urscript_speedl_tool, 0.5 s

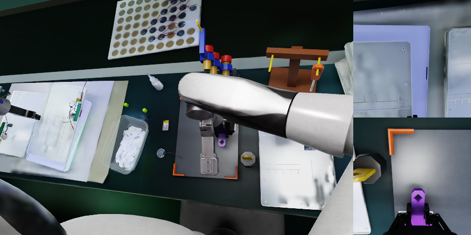R -124 738 209, -1 100 -5, -100 -1 10, 22. L -808 668 321, -6 99 8, -97 -8 24, 2. Camera 773, -32 89 33, 94 34 0

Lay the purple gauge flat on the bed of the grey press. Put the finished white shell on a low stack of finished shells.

speedl(in_tool([-0.002, -0.006, -0.002, -0.02, 0.00, 0.02]), a=5) # right
rq_move(255) # right
speedl(in_tool([0.044, 0.050, 0.076, -0.01, 0.09, 0.03]), a=5) # left
rq_move(255) # left
